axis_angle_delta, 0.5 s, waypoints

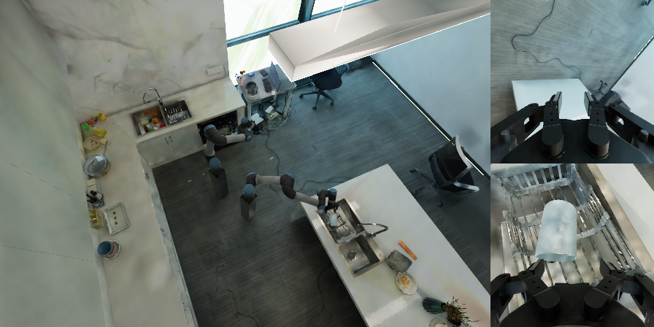R 411 -1052 416, -36 -40 -84, -73 69 -1, 85. L 623 81 640, 41 -57 -71, 87 0 50, 35. Camera -727 -806 2987, 35 29 -89, 64 -77 0

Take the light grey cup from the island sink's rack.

right position: 0.3 -0.1 -0.8; rotation: 0.04 0.26 -0.96 2.7
left position: 0.0 0.0 0.0
